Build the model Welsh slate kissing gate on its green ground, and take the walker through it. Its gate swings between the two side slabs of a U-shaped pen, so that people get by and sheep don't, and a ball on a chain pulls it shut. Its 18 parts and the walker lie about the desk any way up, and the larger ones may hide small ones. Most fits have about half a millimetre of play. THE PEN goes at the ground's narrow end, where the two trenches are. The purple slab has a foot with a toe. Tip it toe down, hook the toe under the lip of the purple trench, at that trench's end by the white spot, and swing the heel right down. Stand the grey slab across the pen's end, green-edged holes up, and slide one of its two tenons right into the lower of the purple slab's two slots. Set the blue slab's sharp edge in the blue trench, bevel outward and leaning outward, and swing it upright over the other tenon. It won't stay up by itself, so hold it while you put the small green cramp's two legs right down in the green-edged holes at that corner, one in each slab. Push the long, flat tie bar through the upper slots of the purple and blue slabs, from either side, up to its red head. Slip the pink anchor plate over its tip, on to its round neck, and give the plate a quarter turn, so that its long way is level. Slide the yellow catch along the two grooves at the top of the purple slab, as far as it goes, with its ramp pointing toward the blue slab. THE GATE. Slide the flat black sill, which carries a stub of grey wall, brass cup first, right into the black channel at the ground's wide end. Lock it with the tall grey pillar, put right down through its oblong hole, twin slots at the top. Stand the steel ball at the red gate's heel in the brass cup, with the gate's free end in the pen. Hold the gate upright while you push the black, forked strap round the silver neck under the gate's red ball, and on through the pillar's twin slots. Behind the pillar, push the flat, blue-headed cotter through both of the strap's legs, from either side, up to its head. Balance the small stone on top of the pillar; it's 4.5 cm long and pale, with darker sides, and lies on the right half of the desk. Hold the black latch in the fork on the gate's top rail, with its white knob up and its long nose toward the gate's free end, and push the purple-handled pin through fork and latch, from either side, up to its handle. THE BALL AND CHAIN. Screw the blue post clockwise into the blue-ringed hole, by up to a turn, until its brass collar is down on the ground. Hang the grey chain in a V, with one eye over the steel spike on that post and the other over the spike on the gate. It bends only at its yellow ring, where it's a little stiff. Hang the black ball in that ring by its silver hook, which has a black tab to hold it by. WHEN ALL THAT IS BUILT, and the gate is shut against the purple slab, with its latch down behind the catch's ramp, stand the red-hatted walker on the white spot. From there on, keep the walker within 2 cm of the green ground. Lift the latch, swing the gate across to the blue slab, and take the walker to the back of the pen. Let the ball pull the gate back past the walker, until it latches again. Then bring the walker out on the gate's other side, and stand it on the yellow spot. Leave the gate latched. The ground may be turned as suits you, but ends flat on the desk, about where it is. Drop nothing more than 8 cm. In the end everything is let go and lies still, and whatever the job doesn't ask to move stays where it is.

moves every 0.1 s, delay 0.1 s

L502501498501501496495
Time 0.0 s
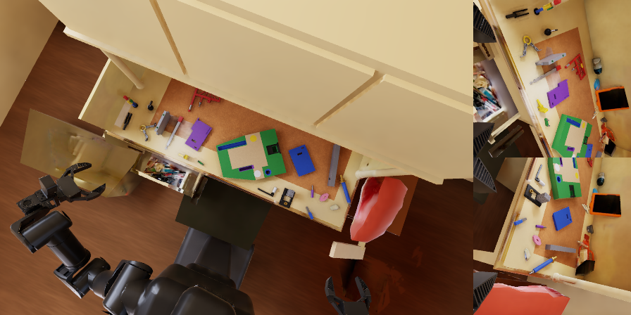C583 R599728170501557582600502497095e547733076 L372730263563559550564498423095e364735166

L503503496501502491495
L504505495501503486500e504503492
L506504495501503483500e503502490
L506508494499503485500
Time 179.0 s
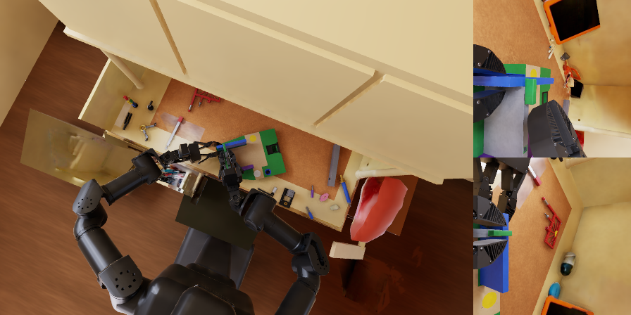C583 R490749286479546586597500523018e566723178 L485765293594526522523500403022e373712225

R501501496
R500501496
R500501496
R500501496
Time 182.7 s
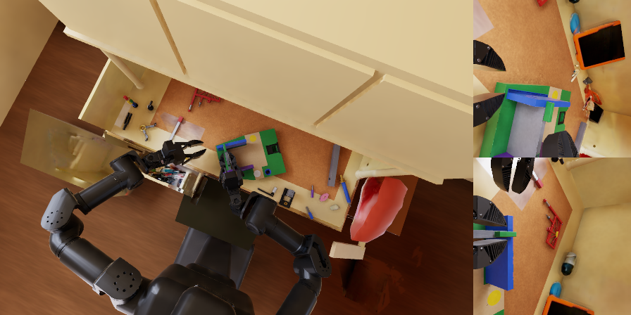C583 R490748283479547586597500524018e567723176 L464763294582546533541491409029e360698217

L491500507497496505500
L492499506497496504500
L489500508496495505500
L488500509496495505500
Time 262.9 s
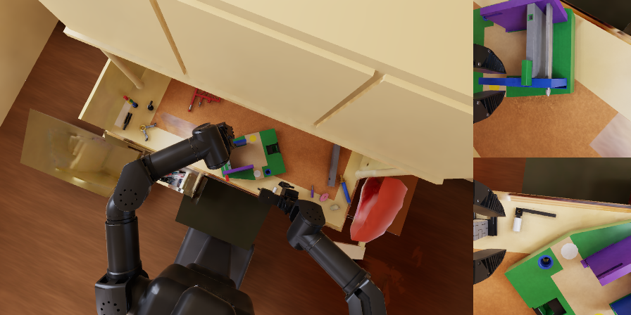C583 R550760243494597522529480594043e584655166 L498751297526596506477500597023e428669246

R516502496499495497500
R515502497499495497500
R515502497499496498500
R516501497499496498500
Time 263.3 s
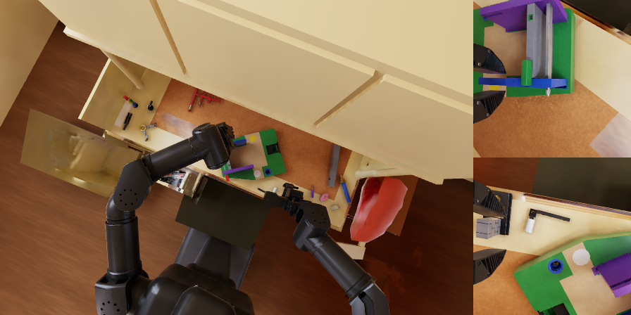C583 R555760242495598521521481596043e585655164 L498751297526596506477500597023e428669246

R517501498499496497500
R517501498499496497500
R517502497499496497500
R518502497500496497500
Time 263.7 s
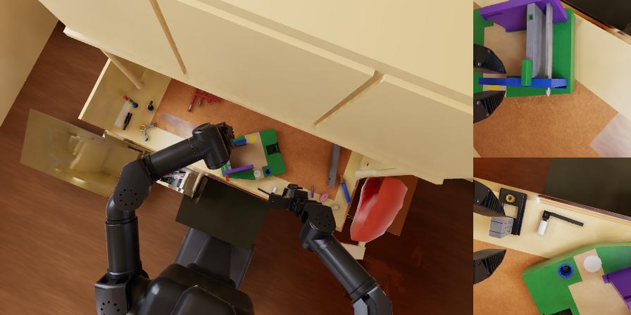C583 R561761241497598519513481597043e586654161 L498751297526596506477500597023e428669246

R515501498500496498500
R515501498499496498500
R517501498499496497500
R518501497499496497500
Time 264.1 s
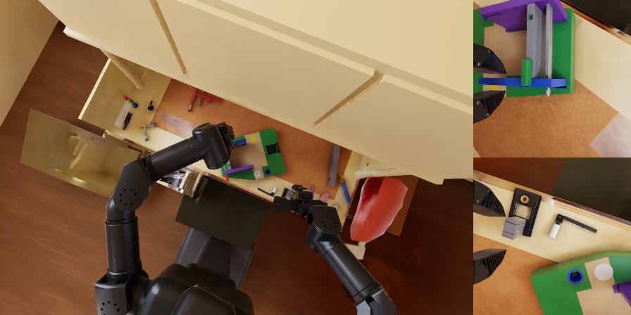C583 R566761240499598518506482598043e588655159 L498751297526596506477500597023e428669246

R517501497499495497500e505504493
R517501498499495497500e505505493
R516502497499495498500
R512502497500497498500
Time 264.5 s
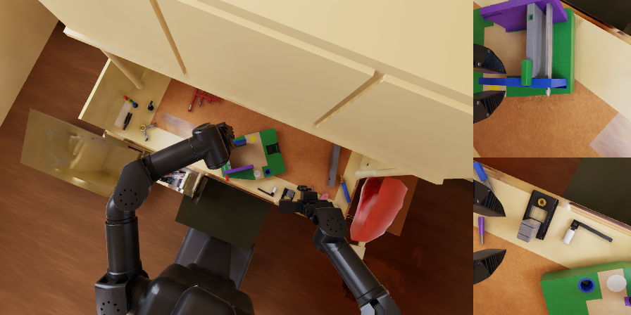C583 R572761239501598517497483598043e589655157 L498751297526596506477500597023e428669246

R513502497500497498500
R514501498499495497500
R518502497499495497500
R518501498499495497500
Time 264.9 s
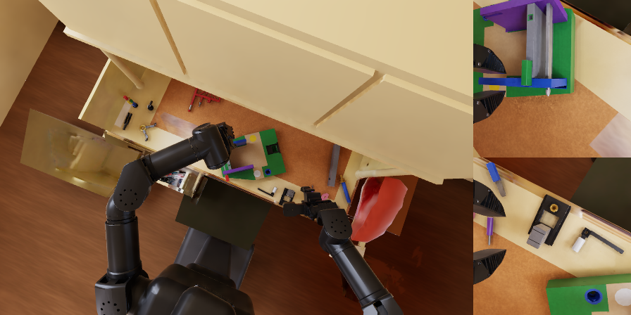C583 R577762238503598517490483598043e590656155 L498751297526596506477500597023e428669246

R518501497499495497500
R515501498499496497500
R516501497499496497500
R517501497499494496500
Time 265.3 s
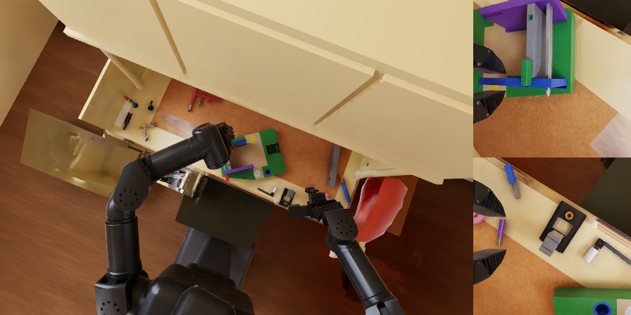C583 R583762237505599516482485597043e590656154 L498751297526596506477500597023e428669246

R518501497499494496500
R517502497499494497500
R517502497499494497500
R518502497499494496500
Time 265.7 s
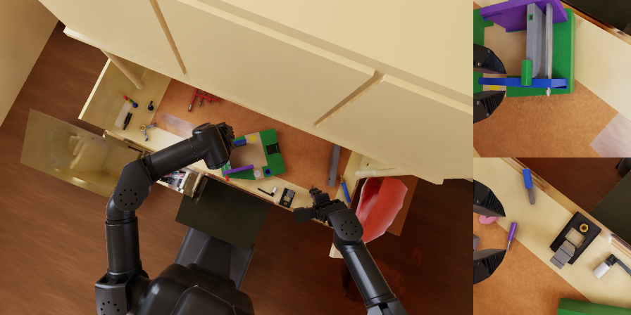C583 R588763236508598516471487595043e591656154 L498751297526596506477500597023e428669246

R517502498499493496500
R517502498499492496500
R516502498499493496500
R511502498499496497500
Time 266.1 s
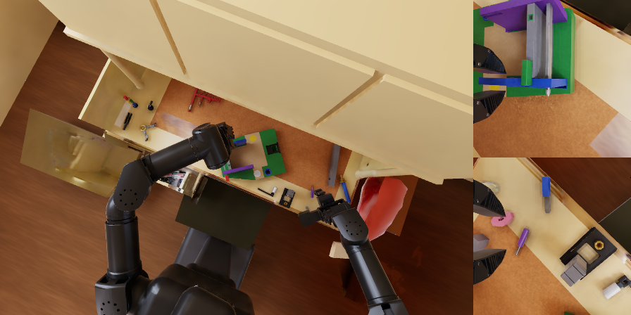C583 R594763235511598516460490591043e591656153 L498751297526596506477500597023e428669246

R509503498499495497500
R510504498499493496500
R512504498499493496500
R510503498499494497500
